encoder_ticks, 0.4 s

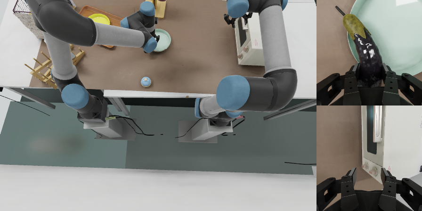R joints -182 -100 97 -88 -120 0, 421 -423 280, -2 -50 -87, -2 -87 50, 45. L joints -232 -69 111 -132 -90 -48, 440 72 51, 0 0 -100, -8 -100 0, 38. Camera -280 4 1004, 29 0 -96, 3 -100 1
-19,915,3155,1052,682,2046,45,-597,1266,3309,545,1026,1502,38

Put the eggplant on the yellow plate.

-19,915,3155,1052,682,2046,45,-563,1192,3284,639,1028,1537,0
